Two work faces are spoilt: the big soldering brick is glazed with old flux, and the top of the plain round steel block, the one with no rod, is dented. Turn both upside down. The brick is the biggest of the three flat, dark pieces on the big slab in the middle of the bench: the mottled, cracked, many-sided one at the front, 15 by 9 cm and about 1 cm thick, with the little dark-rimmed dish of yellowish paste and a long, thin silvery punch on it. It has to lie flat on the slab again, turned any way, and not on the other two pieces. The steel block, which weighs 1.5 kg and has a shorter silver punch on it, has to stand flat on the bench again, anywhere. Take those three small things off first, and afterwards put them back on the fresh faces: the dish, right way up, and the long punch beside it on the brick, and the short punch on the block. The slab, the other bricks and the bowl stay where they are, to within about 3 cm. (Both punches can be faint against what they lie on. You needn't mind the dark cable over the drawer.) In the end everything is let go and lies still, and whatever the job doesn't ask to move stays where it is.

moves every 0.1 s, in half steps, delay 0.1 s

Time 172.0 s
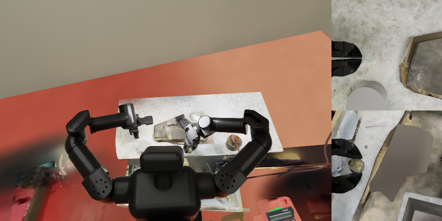C557 R528803371500600500592500538036e598701351 L440804395500600500523500403001e389701352

hold
R500478500 L500476500
R500456500 L500450500
R492426513 L513416488
R483406522 L523398477
R455430556 L550430445
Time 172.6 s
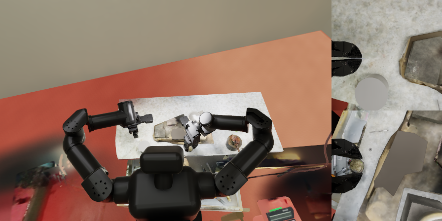C557 R527793371500600498593500538036e597698351 L441793391500600498523499403002e389698352

R430464585 L568468415e522522517
R421488593e413506563 L569508411e529530521
R421494593e410516556 L556520432
R436512568 L526530466
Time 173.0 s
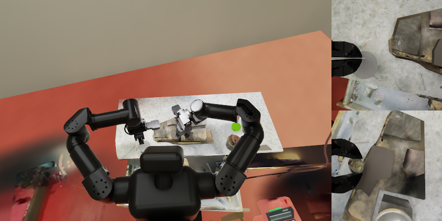C557 R514786387500600500592500538036e585695360 L453788377500600501523501403002e392700354

R450522553 L507534491
R477528525 L500520500e504480501
R491528507 L500508500e504462503
R498518498 L497498504
